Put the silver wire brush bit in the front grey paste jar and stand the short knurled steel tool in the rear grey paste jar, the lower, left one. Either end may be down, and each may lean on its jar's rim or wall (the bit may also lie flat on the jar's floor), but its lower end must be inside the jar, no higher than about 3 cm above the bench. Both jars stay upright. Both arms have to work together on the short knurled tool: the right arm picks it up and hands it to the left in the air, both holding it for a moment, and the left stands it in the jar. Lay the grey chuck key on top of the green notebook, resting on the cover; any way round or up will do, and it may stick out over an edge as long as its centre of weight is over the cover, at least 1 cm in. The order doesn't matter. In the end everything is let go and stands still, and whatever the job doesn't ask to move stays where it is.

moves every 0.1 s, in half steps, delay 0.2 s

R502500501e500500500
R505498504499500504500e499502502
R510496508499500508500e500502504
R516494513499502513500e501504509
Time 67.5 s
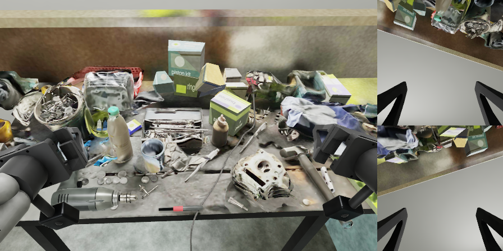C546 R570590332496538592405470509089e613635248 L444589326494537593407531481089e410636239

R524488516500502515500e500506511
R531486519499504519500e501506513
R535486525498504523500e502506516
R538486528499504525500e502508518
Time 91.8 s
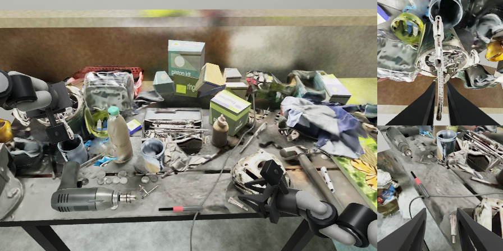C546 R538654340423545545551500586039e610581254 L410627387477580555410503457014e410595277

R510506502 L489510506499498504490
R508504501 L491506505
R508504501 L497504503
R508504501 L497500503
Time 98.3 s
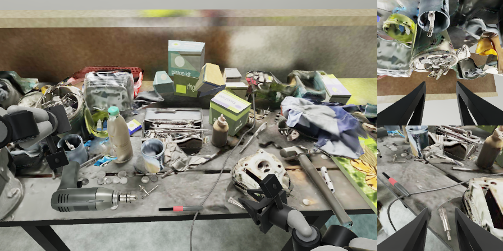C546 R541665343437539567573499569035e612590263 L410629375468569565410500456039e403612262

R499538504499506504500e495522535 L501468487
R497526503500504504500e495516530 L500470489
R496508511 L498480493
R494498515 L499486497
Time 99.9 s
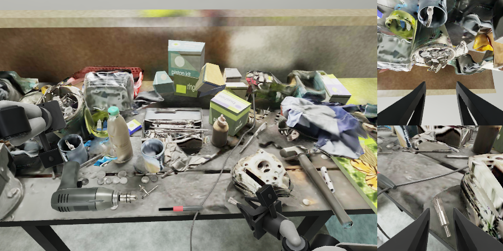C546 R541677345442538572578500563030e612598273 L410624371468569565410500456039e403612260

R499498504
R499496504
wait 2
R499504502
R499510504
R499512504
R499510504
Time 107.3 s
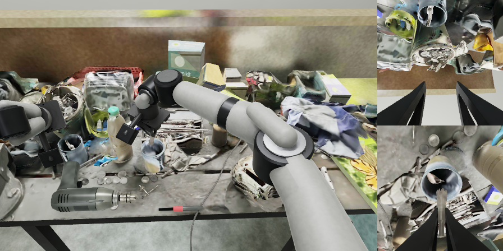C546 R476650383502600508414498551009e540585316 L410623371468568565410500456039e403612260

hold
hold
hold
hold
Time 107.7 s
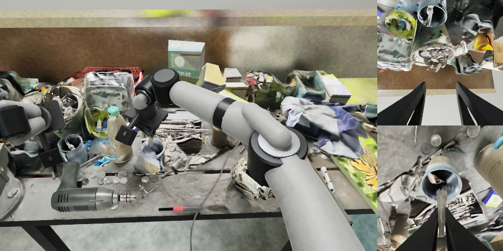C546 R475650383504600508413500549009e538586316 L410623371468568565410500456039e403612260

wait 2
R499520497
R497540497
R498558499
R497564497
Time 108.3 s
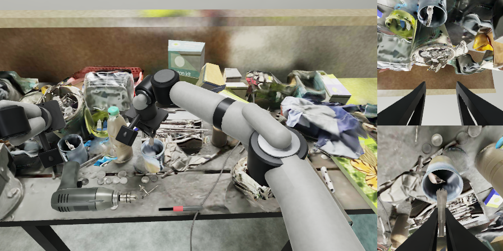C546 R476651383505600508413500549009e538586316 L410623371468568565410500456039e403612260

R497542497
R497534497
R499534502
R498534499
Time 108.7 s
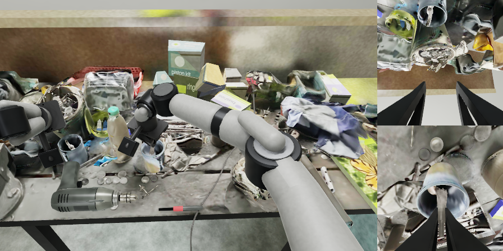C546 R475661383505600508412500548009e538591318 L410623371468568565410500456039e403612260

R501526498
R501520503
R501518503
R500522500
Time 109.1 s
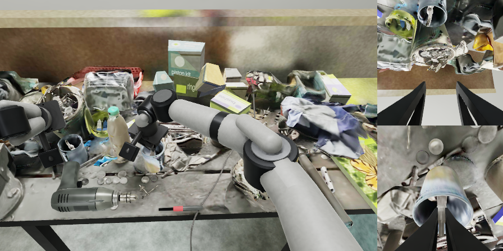C546 R475665382505600507412500548009e537592318 L410623371468568565410500456039e403612260

R500516500
R500514500
R501516503
R501520503
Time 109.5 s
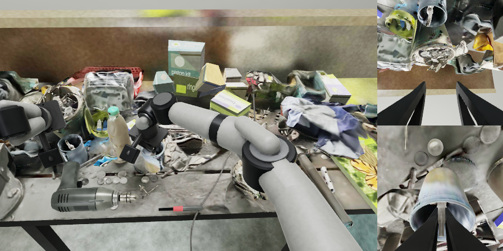C546 R475668382505600508412500548009e537594318 L410623371468568565410500456039e403612260

R500518500
R500510500502502501514
R500506500502502501506
R502504501
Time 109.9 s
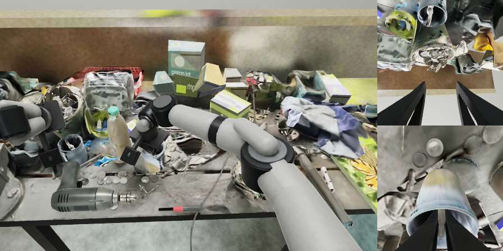C546 R475670383505600508412500548009e537595319 L410623371468568565410500456039e403612260

hold
hold
hold
hold
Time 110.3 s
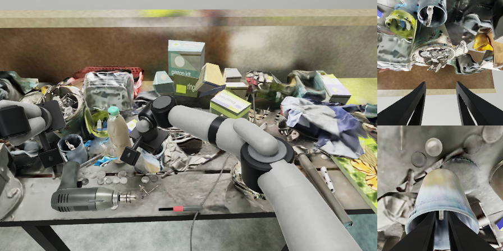C546 R475671383505600508413500549015e537595319 L410623371468568565410500456039e403612260

hold
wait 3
R500478500
R500454500
R500424489
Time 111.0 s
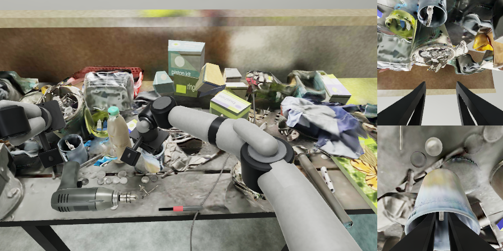C546 R475671383504600508413500549015e537594319 L410623371468568565410500456039e403612260

R497404480499504502500
R498434456500506500500
R502472441500508500500
R503498432
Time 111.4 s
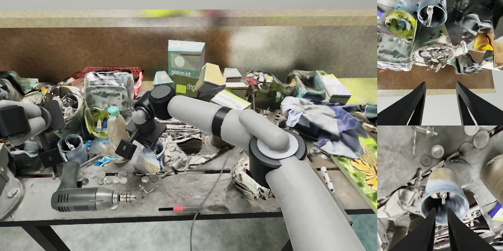C546 R474658378504600508413500550015e540588317 L410623371468568565410500456039e403612260

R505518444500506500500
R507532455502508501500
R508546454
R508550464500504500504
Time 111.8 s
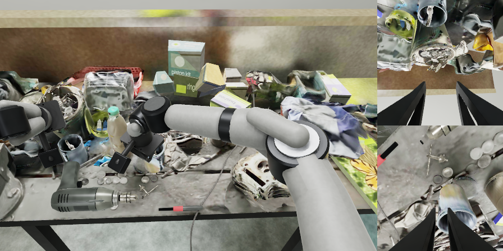C546 R474659366504600507415500553015e545582314 L410623371468568565410500456039e403612260

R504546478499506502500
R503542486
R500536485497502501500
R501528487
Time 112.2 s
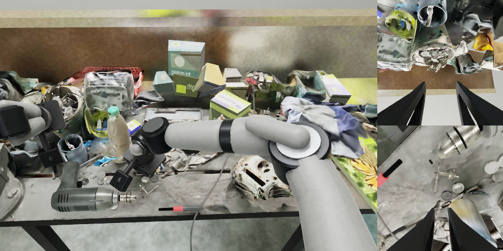C546 R475668360504600508417499556018e546583314 L410623371468568565410500456039e403612260

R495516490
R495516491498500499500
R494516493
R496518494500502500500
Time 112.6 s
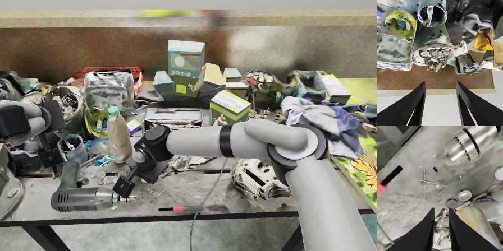C546 R476673358504600507418499557018e547585315 L410623371468568565410500456039e403612260

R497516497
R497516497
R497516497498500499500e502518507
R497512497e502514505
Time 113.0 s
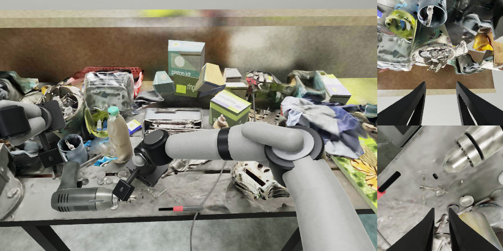C546 R476676357504600507419499558018e546586316 L410623371468568565410500456039e403612260

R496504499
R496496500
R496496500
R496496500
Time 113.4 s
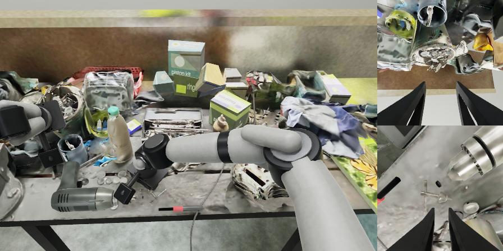C546 R476679357505600506419501559018e546588317 L410623371468568565410500456039e403612260

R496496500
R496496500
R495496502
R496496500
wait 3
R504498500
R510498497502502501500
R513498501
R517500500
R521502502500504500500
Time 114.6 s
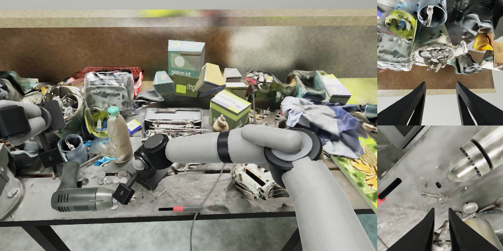C546 R476678356505600506419500559018e547588317 L410623371468568565410500456039e403612260

R522502500
R520504499501504498500
R520504499
R518504498
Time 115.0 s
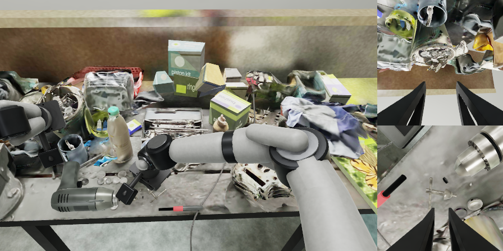C546 R478678356504600506420500559018e548587316 L410623371468568565410500456039e403612260

R518506498500504500500
R518508498
R516510498500504500500
R513512501
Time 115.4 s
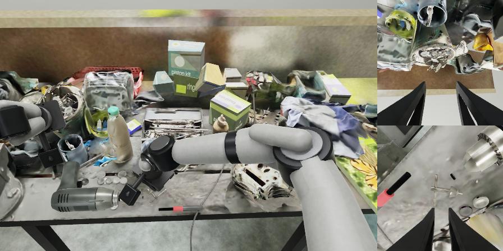C546 R480678356505600507420500561018e550587316 L410623371468568565410500456039e403612260

R509516499
R507516498
R506518500
R504520500
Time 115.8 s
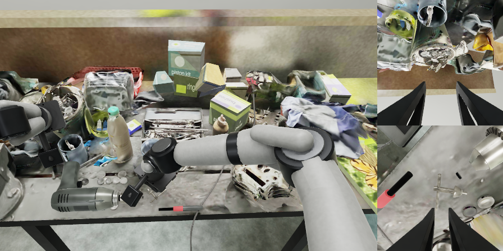C546 R482680356505600508421499562018e550587316 L410623371468568565410500456039e403612260

R504520500
R504518501
R502518501
R502514501
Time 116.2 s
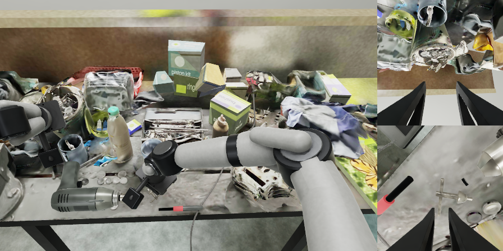C546 R482682355505600507421500562018e550588316 L410623371468568565410500456039e403612260

R502514501
R503514503
R504516501
R504516500
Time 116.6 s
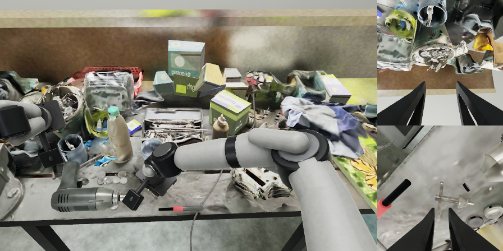C546 R482684355505600507421500562018e550589317 L410623371468568565410500456039e403612260

R502512501501500498482
R502508501501500498482
R500500500500500500492
R500500500500500500495
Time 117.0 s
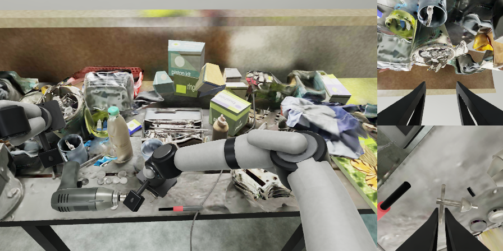C546 R482685355506600506422500562008e550590317 L410623371468568565410500456039e403612260

R499500502500500500495
R502502501500500500495
R509478499
R517454500500502500495
R542424504500510500495
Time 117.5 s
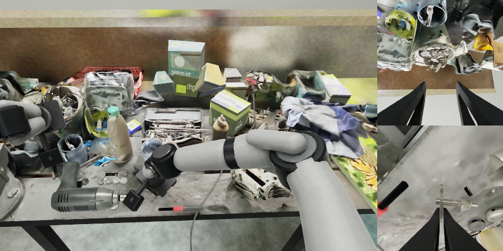C546 R482685355506600507422500562005e550589317 L410623371468568565410500456039e403612260

R561408509500516500495
R586412510500520500495
R601420512502520501495
R597444506502516501495
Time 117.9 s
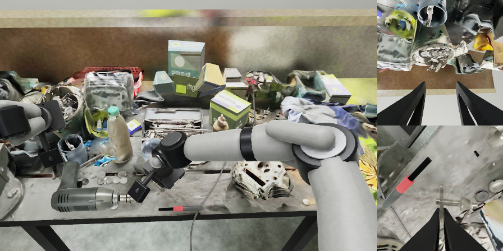C546 R490671355506600506425501566005e557581312 L410623371468568565410500456039e403612260

R584462505500514500495
R577476496498510499495
R555484496498506499495
R556486499500506500495
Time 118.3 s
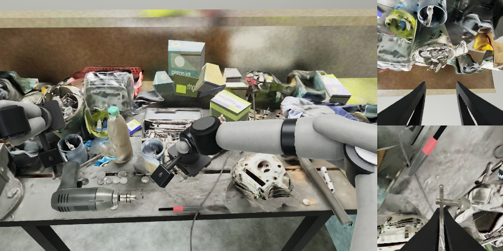C546 R507660356507600507432499574005e569572304 L410623371468568565410500456039e403612260

R565488498500508500495
R581488497498510499495
R559488502500508500495
R556492499e539500472
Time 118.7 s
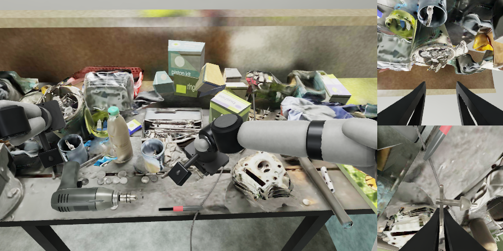C546 R518658356507600506435500576005e576570298 L410623371468568565410500456039e403612260

R564496495499504502495e542502469
R582496500497508501495
R563498503500508500495
R560500500
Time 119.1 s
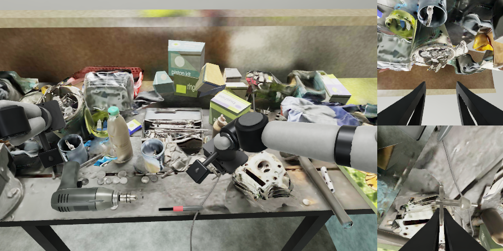C546 R529656355507600506438500578005e583569292 L410623371468568565410500456039e403612260

R566498500500504500495
R583498503500508500495
R564500502500506500495
R561500503500506500495
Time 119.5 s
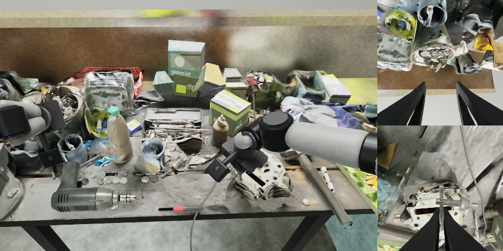C546 R541656355507600505440500580005e588569286 L410623371468568565410500456039e403612260

R568502501
R585504501501506498495
R566504500501508498495
R556506499
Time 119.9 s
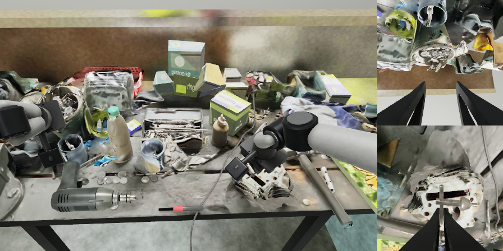C546 R551656356507600505441500581005e592569282 L410623371468568565410500456039e403612260

R565506500499504502495
R584508501500508500495
R566510500500506500495
R556512499499504502495
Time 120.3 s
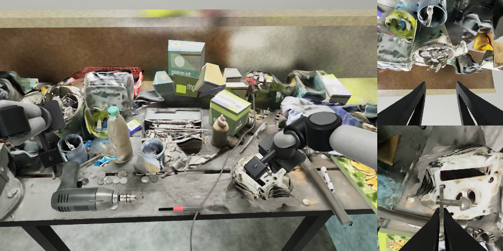C546 R566656357508600506444500583005e595570277 L410623371468568565410500456039e403612260

R565512500
R584512501500506500495
R563510499500506500495
R555512498
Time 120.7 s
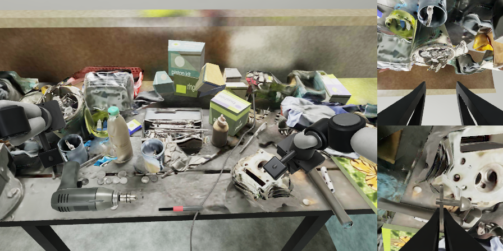C546 R578657357508600505446500584005e598572275 L410623371468568565410500456039e403612260

R563512499500502500495
R582514500500506500495
R563510499500506500495
R554510500501504503495
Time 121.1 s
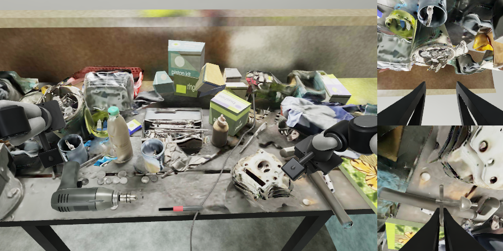C546 R588659357508600505447500585005e600573274 L410623371468568565410500456039e403612260

R559510504501502503495
R578514503
R559512497500506500495
R552512499
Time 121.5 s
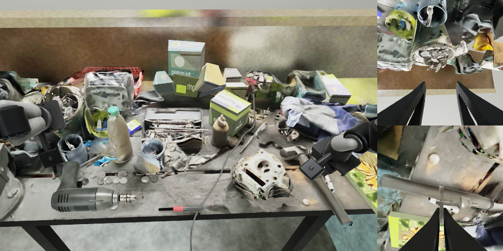C546 R602661358508600504450500586005e601575274 L410623371468568565410500456039e403612260

R559512504502502501495
R580516504503506499495
R550516498
R549516500499502502495
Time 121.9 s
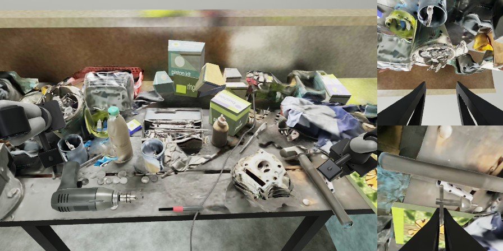C546 R615663358509599505452500588005e602578276 L410623371468568565410500456039e403612260

R557516503499502502495
R576518504
R551520496
R542520502499502502495e507526520
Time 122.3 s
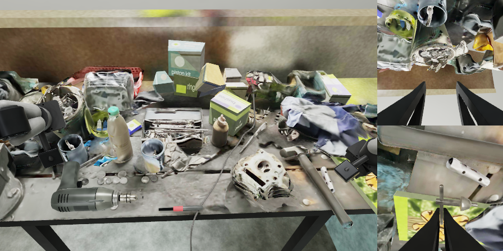C546 R627665359509599505455500589005e603581280 L410623371468568565410500456039e403612260

R549522506e505534530
R573526501500506500495
R555530487496506500495
R543526495497504501495
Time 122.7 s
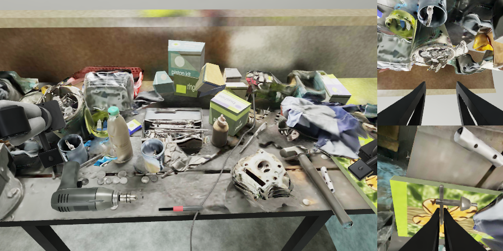C546 R638667361509599506456499590005e603586286 L410623371468568565410500456039e403612260

R535522509499500502495
R540524507499504502495
R534530496
R515526495
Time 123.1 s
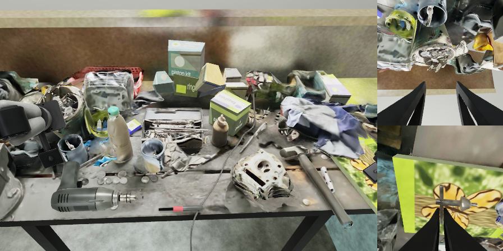C546 R650670361510599505460499591005e602593293 L410623371468568565410500456039e403612260

R509528495497502501495
R509526495
R510522495498504499495
R513518494
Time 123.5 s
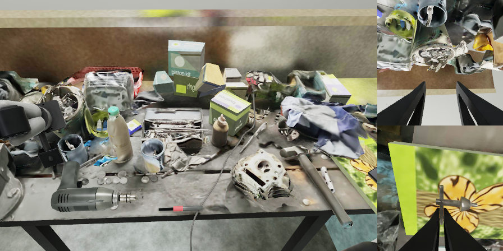C546 R654675361509600505462499592005e602599298 L410623371468568565410500456039e403612260

R511514494
R507516494
R505518493
R504516495
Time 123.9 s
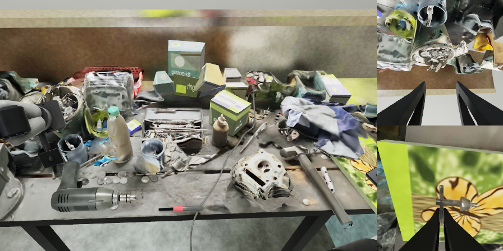C546 R655677362509600504463499593005e603601298 L410623371468568565410500456039e403612260

R505506498500500500524
R503502497500500500524
R505500493500500500519
R505500493
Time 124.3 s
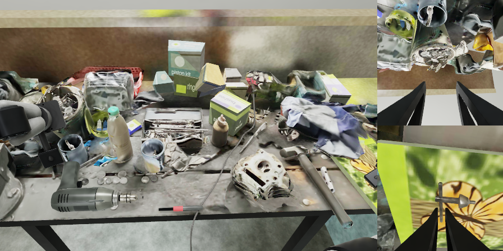C546 R655680361509600504463500593009e603603298 L410623371468568565410500456039e403612260

R503498497
R503498497
R503498499
hold
R503498497
R504498495
